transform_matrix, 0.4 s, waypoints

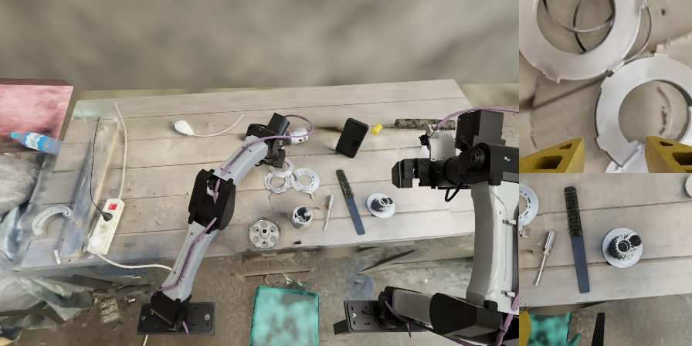R 270 -332 312, 46 0 -89, 0 -100 0, 94. L 504 6 47, 34 -13 -93, -30 -95 2, 34. Camera -83 47 898, 53 1 -85, -1 -100 -1
right matrix: 0.890 -0.002 0.457 0.270 -0.002 -1.000 0.000 -0.332 0.457 -0.001 -0.890 0.312; gripper: 0.094
left matrix: 0.890 -0.304 0.341 0.504 -0.277 -0.952 -0.129 0.006 0.364 0.021 -0.931 0.047; gripper: 0.034

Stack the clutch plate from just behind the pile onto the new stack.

right matrix: 0.889 -0.001 0.458 0.270 -0.001 -1.000 0.000 -0.332 0.458 -0.001 -0.889 0.312
left matrix: 0.880 -0.277 0.387 0.509 -0.255 -0.961 -0.107 0.008 0.401 -0.004 -0.916 0.057; gripper: 0.036
